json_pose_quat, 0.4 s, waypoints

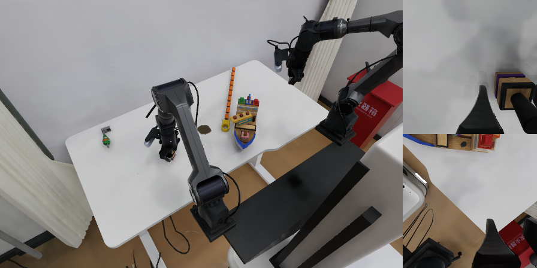R 208 -249 307, 14 -15 -98, 75 -63 20, 38. L 349 249 27, 0 0 -100, 58 -82 0, 57. Camera -257 508 932, 53 -37 -77, -57 -82 0
{"right": {"position": [0.208, -0.249, 0.307], "rotation": [0.098, 0.903, 0.416, 0.031], "gripper": 0.038}, "left": {"position": [0.349, 0.249, 0.027], "rotation": [0.000, -0.953, -0.304, 0.001], "gripper": 0.057}}

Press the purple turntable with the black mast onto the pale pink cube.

{"right": {"gripper": 0.037}, "left": {"position": [0.353, 0.249, 0.027], "rotation": [0.000, -0.953, -0.304, -0.001], "gripper": 0.000}}
